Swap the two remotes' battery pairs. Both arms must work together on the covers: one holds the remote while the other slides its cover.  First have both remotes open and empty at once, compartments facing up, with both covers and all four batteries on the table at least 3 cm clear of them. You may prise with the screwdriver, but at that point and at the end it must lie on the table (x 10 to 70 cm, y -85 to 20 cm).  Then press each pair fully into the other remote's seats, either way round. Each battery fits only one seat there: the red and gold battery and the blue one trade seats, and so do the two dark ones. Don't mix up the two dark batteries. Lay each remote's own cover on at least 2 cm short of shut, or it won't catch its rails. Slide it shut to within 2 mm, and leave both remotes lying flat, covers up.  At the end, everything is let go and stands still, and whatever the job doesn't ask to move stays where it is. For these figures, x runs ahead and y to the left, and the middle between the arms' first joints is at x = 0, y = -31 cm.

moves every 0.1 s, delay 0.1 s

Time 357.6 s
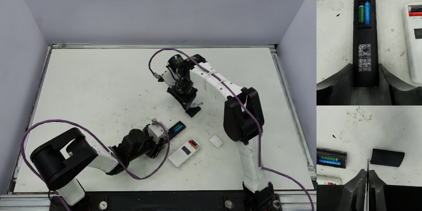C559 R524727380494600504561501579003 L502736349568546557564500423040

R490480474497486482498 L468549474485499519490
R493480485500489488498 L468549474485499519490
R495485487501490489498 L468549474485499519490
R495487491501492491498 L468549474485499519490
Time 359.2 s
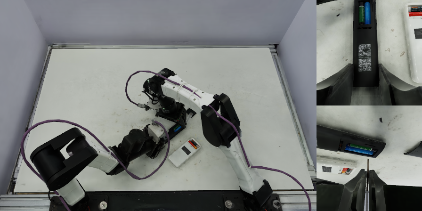C559 R522731365524597491545497589002 L502736349568546557564500423040

R491492513508499506498 L468549474485499519490
R492492513508499506498 L468549474485499519490
R492491512507499505498 L468549474485499519490
R494490509506499504498 L468549474485499519490
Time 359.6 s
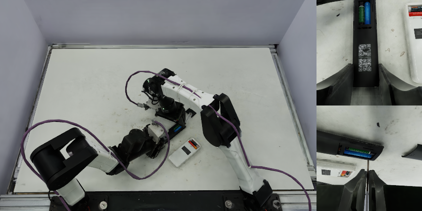C559 R522731366523597493545496589002 L502736349568546557564500423040

R494490508505499504498 L468549474485499519490
R495490507505499504498 L468549474485499519490
R497491503503499503498 L468549474485499519490
R499493501 L468549474485499519490
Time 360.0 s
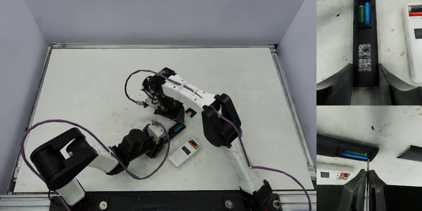C559 R520730368520598497545493589002 L502736349568546557564500423040

R501497498 L468549474485499519490
R502501497 L468549474485499519490
R502502497 L468549474485499519490
R502502497 L468549474485499519490
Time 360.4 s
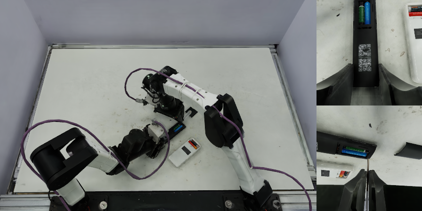C559 R520728369518598499545492589002 L502736349568546557564500423040

R502502497 L468549474485499519490
R502502497 L468549474485499519490
R502502498 L468549474485499519490
R501502498 L468549474485499519490
R501503499 L468549474485499519490
R500503499 L468549474485499519490
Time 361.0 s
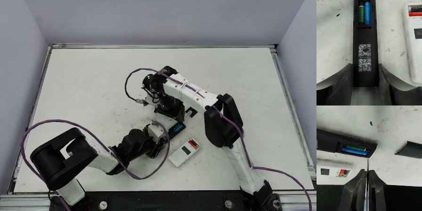C559 R520728368519598499544493590002 L502736349568546557564500423040

R500503500 L468549474485499519490
R500503500 L468549474485499519490
R500503500 L468549474485499519490
R500503500 L468549474485499519490
R501505499 L468549474485499519490
R501506498498500499498 L468549474485499519490
R501507498 L468549474485499519490
R501506498 L468549474485499519490
R501506498 L468549474485499519490
R501506498 L468549474485499519490
R501506498 L468549474485499519490
R501506498 L468549474485499519490
R501506498 L468549474485499519490
R500505499 L468549474485499519490
R500503499 L468549474485499519490
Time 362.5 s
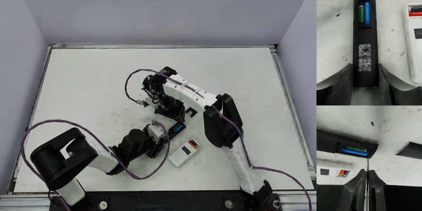C559 R521730368520598497544494590002 L502736349568546557564500423040

L468549474485499519490
L468549474485499519490
R498498501 L468549474485499519490
R498498501 L468549474485499519490
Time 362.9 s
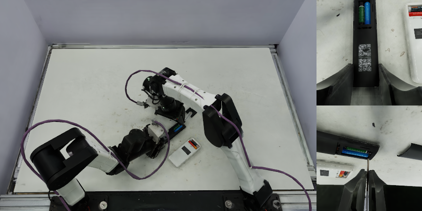C559 R521730367521598497544494590002 L502736349568546557564500423040

R498498501 L468549474485499519490
R498498501 L468549474485499519490
R499498502 L468549474485499519490
R499498502 L468549474485499519490
R499498502 L468549474485499519490
R498498501 L468549474485499519490
R498498501 L468549474485499519490
R499498501 L468549474485500519490
R499498502 L468549474485499519490
R499498501 L468549474485499519490
R499498501 L468549474485499519490
R499498501 L468549474485499519490
R500501501 L468549474485499519490
R500504500500500499498 L468549474485499519490
R500506499 L468549474485499519490
R501506499 L468549474485499519490
R501506498 L468549474485499519490
R502506498 L468549474485499519490
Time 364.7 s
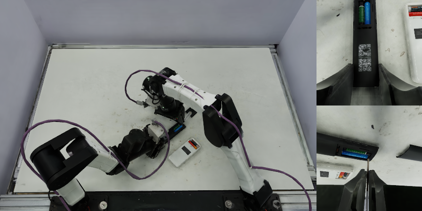C559 R520730368520598497544494590002 L502736349568546557564500423040

R502506497 L468549474485499519490
R502505497 L468549474485499519490
R502505497498500498498 L468549474485499519490
R503505497498500498498 L468549474485499519490
R502505497498500498498 L468549474485499519490
R502505497498500498498 L468549474485499519490
R502504497 L468549474485499519490
R502503497 L468549474485499519490
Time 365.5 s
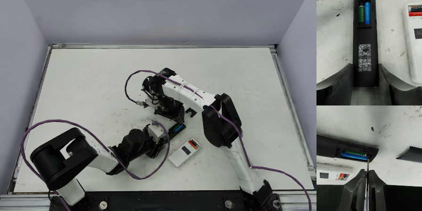C559 R520731368520598497544494590002 L502736349568546557564500423040

R502500498 L468549474485499519490
R502499498 L468549474485499519490
R502499498 L468549474485499519490
R501499498 L468549474485499519490
R501499498 L468549474485499519490
R501499498 L468549474485499519490
R501499499 L468549474485499519490
R501499498 L468549474485499519490
R501499498 L468549474485499519490
R501499498 L468549474485499519490
L468549474485499519490
L468549474485500519490
L468549474485499519490
L468549474485499519490
L468549474485499519490
L468549474485499519490
R501500499 L468549474485499519490
R501501499 L468549474485499519490
R501501499 L468549474485499519490
R502501499 L468549474485499519490
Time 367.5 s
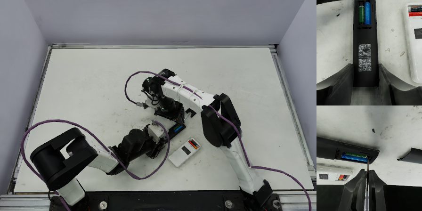C559 R520732368521598497543494590002 L502736349568546557564501423040

R502500499 L468549474485499519490
R502500499 L468549474485499519490
R502500499 L468549474485499519490
R502500499 L468549474485499519490
R502500499 L468549474485499519490
R502500499 L468549474485499519490
R502500499 L468549474485499519490
R502500499 L468549474485499519490
R503500500499501499498 L468549474485499519490
R505500501 L468549474485499519490
R506500503499502499498 L468549474485499519490
R508500504499503499498 L468549474485499519490
R508500504499503499498 L468549474485499519490
R509500505499503499498 L468549474485499519490
R509500505499503499498 L468549474485499519490
R509500505499503499498 L468549474485499519490
R509500504499503499498 L468549474485499519490
R509500505499503499498 L468549474485499519490
R509500504499503499498 L468549474485499519490
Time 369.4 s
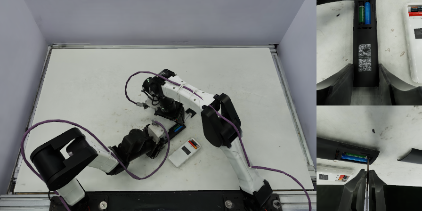C559 R521732368521598496544494590002 L502736349568546557564501423040

R508500504499503499498 L468549474485499519490
R508500504 L468549474485499519490
R508500504 L468549474485499519490
R508499504 L468549474485499519490
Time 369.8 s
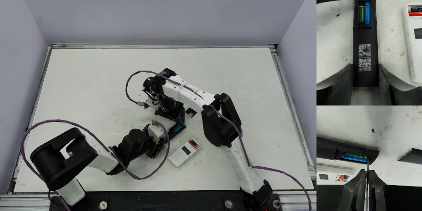C559 R521732368520598495545495589002 L502736349568546557564501423040

R507499504 L468549474485499519490
R509499505 L468549474485499519490
R509499506500503498498 L468549474485499519490
R510499506500503498498 L468549474485499519490
R511499507500503498498 L468549474485499519490
R511499507500503498498 L468549474485499519490
R511499507500503498498 L468549474485499519490
R510499507501502498498 L468549474485499519490
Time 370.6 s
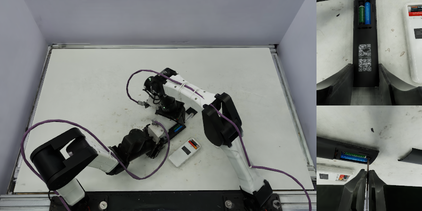C559 R521732368519598494546496589002 L502736349568546557564501423040

R510499507501502497498 L468549474485499519490
R510499507501502497498 L468549474485499519490
R509499507501502497498 L468549474485499519490
R509499506501502497498 L468549474485499519490
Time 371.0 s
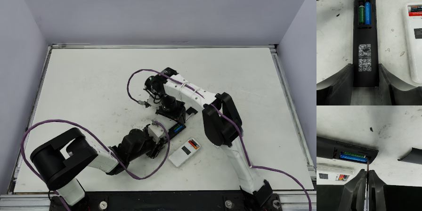C559 R522732368519598494546497589002 L502736349568546557564501423040

R508499506501501497498 L468549474485499519490
R508499506501501497498 L468549474485499519490
R508499506501501497498 L468549474485499519490
R507499506502501497498 L468549474485499519490
R507500506502501497498 L467549474485499519490
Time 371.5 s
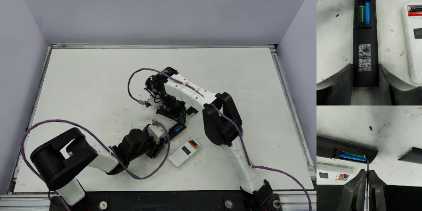C559 R522732368519598493547498588002 L502736349568546557564501423040

R506500507502500498498 L467549474485499519490
R506500507502500498498 L467549474485499519490
R500509507503498498498 L467549474485498519490
R495515508504496498498 L467549474485498519490
R492521508505495499498 L467549474485498519490
R489525508505496500498 L467549474485498519490
R487528508505496501498 L467549474485498519490
R486531508504496501498 L467549474485498519490
R485533509504496502498 L467549475485498519490
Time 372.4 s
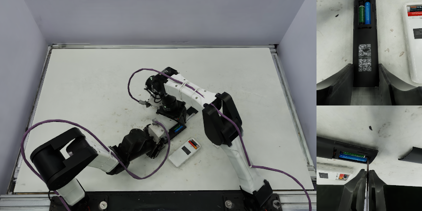C559 R522732368520598493547497588002 L502736349568546557563501423040

R484535508504497503498 L467549474485498519490
R482538508503497504498 L467549474485498519490
R481540508503497504498 L467549474485498519490
R480541509503497505498 L467549474485498519490
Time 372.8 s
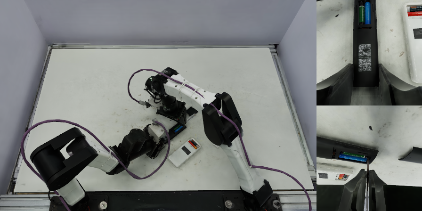C559 R522733368520598493547497588002 L502736349568546557563501423040

R479541509503497505498 L467549475485498519490
R479540509503497505498 L467549474485498519490
R479540509503497505498 L467549474485498519490
R479540509503497505498 L467549474485498519490
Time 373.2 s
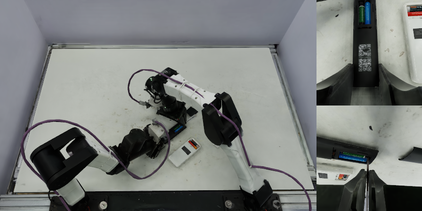C559 R523733367521598492547497588002 L502736349568546557563501423040

R479540509504497506498 L467549474485498519490
R478540509504497506498 L467549474485498519490
R478539509504497506498 L467549475485498519490
R477539510504497506498 L467549474485498519490
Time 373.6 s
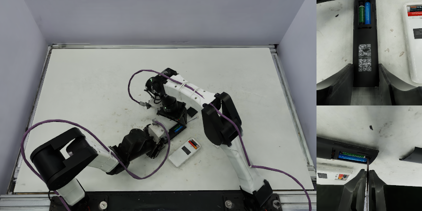C559 R523733367522597492547497588003 L502736349568546557563501423040

R476538511504497507498 L467549474485498519490
R476538511504497507498 L467549474485498519490
R475537511505497507498 L467549474485498519490
R475537512505497508498 L467549474485498519490
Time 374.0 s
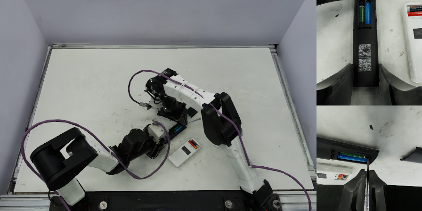C559 R524734367523597491547497588003 L502736349568546557563501423040

R475537512505497508498 L467549474485498519490
R474537512505497508498 L467549474485498519490
R474537512505497508498 L467549474485498519490
R474537512505497508498 L467549474485498519490
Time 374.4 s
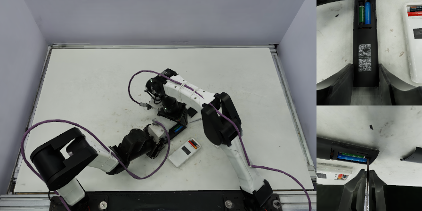C559 R524734367523597491547497588002 L502736349568546557563501423040

R473541512505498509498 L467549474485498519490
R471544512505498510498 L467549474485498519490
R470547513505498510498 L467549474485498519490
R469549513505498511498 L467549474485498519490
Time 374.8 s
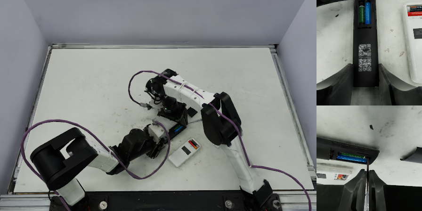C559 R524734367524597491546497589002 L502736349568546557563501423040

R467551514505498512498 L467549474485498519490
R465553514505498513498 L467549474485498519490
R463553515505498513498 L467549474485498519490
R462551517506498514498 L467549474485498519490
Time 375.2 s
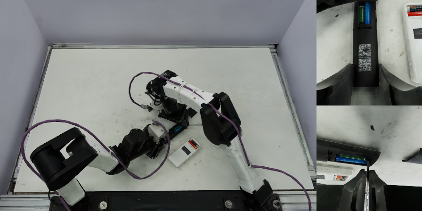C559 R526736365527596489546497589003 L502736349568546557563501423040

R460548518507498516498 L467549475485498519490
R458545519508499517498 L467549474485498519490
R457543520509498518498 L467549474485498519490
R456542520509498518498 L467549474485498519490
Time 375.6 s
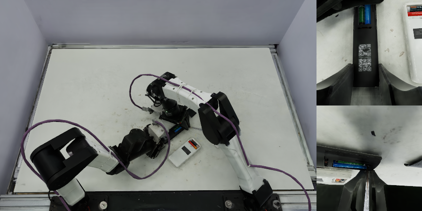C559 R527738365529595488546498589003 L502736349568546557563501423040

R456541520509498518498 L467549474485498519490
R456541520509498518498 L467549474485498519490
R456541520509498518498 L467549474485498519490
R456541520509498518498 L467549474485498519490
R456541520509498518498 L467549475485498519490
R462526517509498516498 L467549475485498519490
R468511514509497513498 L467549474485498519490
R473496511509497511498 L467549474485498519490
R478482508509496508498 L467549475485498519490
R476473508510496510498 L467549474485498519490
R474464509511496512498 L467549474485498519490
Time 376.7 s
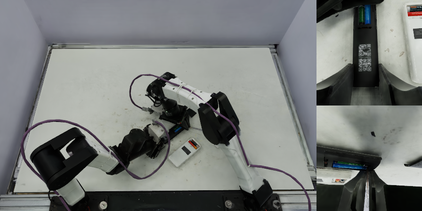C559 R527737365529595488546497589003 L502736349568546557563501423040

R475466509511497512498 L467549474485498519490
R476471508510497512498 L467549475485498519490
R477479507509497511498 L467549474485498519490
R477485506508497510498 L467549474485498519490
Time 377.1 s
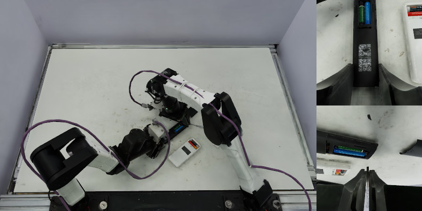C559 R526732366527596490546496589003 L502736349568546557563501423040

R476487506508497510498 L467549474485498519490
R476487507508497510498 L467549474485498519490
R477488507508497510498 L467549474485498519490
R480490506507498508498 L467549474485498519490
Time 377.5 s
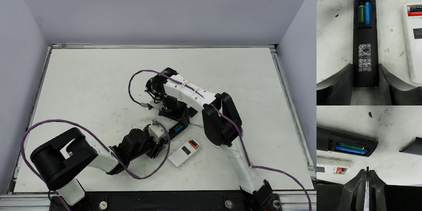C559 R524730367524597494545494589003 L502736349568546557563501423040

R486496504504499506498 L467549474485498519490
R493502502501500503498 L467549474485498519490
R498506501 L467549474485498519490
R501506499 L467549474485498519490
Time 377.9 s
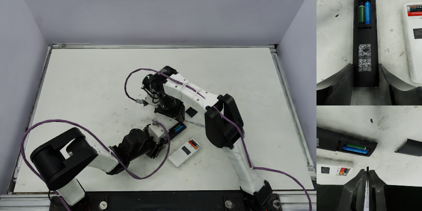C559 R520727368519598500544492590003 L502736349568546557563501423040

R502505499 L467549474485498519490
R502505499 L467549474485498519490
R502505499 L467549474485498519490
R502505498 L467549474485498519490
R502504499 L467549474485498519490
R502504498 L467549475485498519490
R502504499 L467549474485498519490
R502504498 L467549474485498519490
R502503498 L467549474485498519490
R501502499 L467549475485498519490
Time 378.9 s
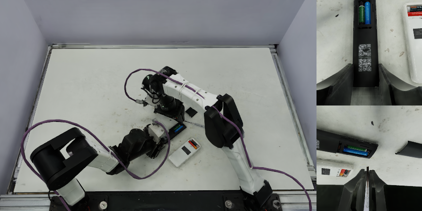C559 R520728368519598499544493590003 L502736349568546557564501423040

L467549474485499519490
L467549474485498519490
L467549474485498519490
L467549474485498519490
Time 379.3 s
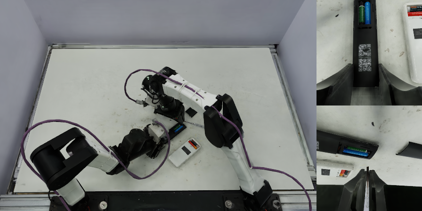C559 R520729368520598498544493590003 L502736349568546557564501423040

L467549474485498519490
R502500499 L467549474485499519490
R503502499 L467549474485499519490
R503501499 L467549474485498519490
R503502499 L467549474485499519490
L467549474485498519490
L467549474485498519490
L467549474485499519490
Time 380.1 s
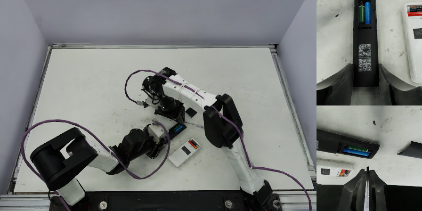C559 R521729367520598497544493590003 L502736349568546557564501423040

L467549475485498519490
L467549474485499519490
R500497502 L467549474485499519490
R500495502 L467549474485499519490
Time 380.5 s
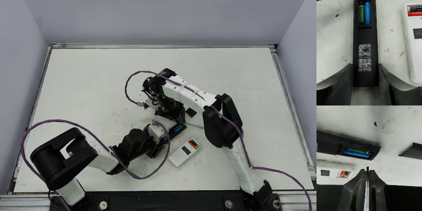C559 R521730367521598497544494590003 L502736349568546557564501423040

R500495502 L467549474485499519490
R500494501 L467549474485498519490
R500494501 L467549474485498519490
R500495501 L467549474485499519490
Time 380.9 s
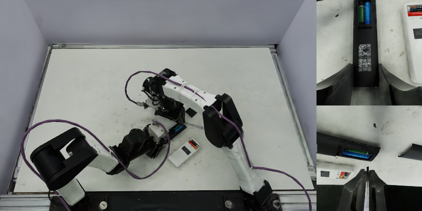C559 R521730367520598497544493590003 L502736349568546557564501423040

R501496501 L467549474485499519490
L467549474485498519490
L467549474485499519490
L467549474485499519490
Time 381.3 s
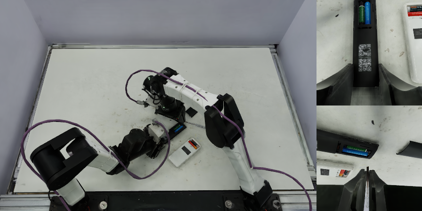C559 R521729367519598498544493590003 L502736349568546557564501423040

L467549474485498519490
R500504499499499499498 L467549474485499519490
R500507498498500498498 L467549474485499519490
R501510498497500498498 L467549474485498519490
R501512497497500497498 L467549474485499519490
R501513497496500497498 L467549474485498519490
R502513497496500497498 L467549474485499519490
R502513497496500497498 L467549475485498519490
R502513497497500497498 L467549474485499519490
R502513497497500497498 L467549474485499519490
R502513497497500497498 L467549474485499519490
R502513497497500497498 L467549474485499519490
R501511498497500497498 L467549474485499519490
R501507498 L467549474485499519490
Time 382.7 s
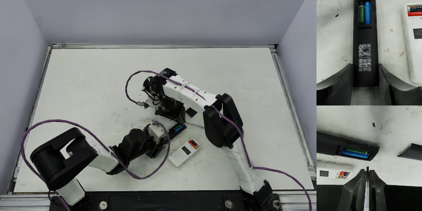C559 R521731367521598497543494590003 L502736349568546557564501423040

L467549474485499519490
R499497500 L467549474485499519490
R499496500 L467549474485498519490
R499496500 L467549474485498519490
